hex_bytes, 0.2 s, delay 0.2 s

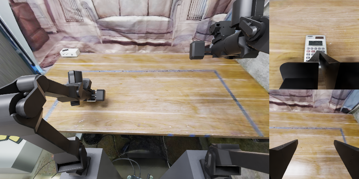R 290 258 440, 3 65 76, 100 -1 -3, 85. L -256 521 451, 2 77 64, 100 0 -3, 0. Camera 547, -1 72 69, 100 2 0

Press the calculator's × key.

8008008008008008000007CB82C80E800800800FFF
